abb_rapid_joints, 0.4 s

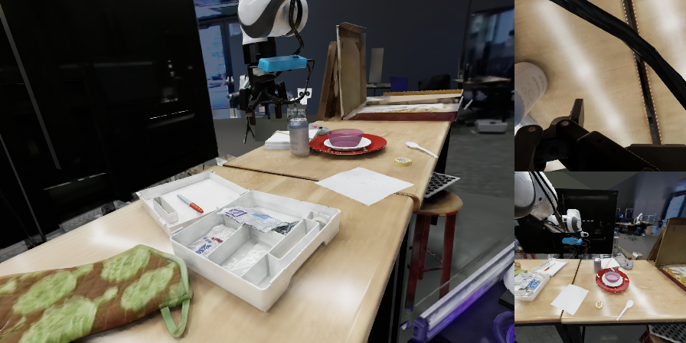R joints 13 15 2 -102 -3 117 10, 614 157 143, 1 -2 -100, -10 99 -2, 94. Camera -55 579 286, 82 -46 -35, -52 -85 -10
MoveAbsJ [12.8,15.0,2.3,-101.9,-3.2,117.5,10.4], vmax, fine, tool0;
g_MoveTo 93.9;

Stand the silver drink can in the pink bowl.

MoveAbsJ [9.2,15.2,0.6,-100.4,-1.5,116.1,3.4], vmax, fine, tool0;
g_MoveTo 94.2;
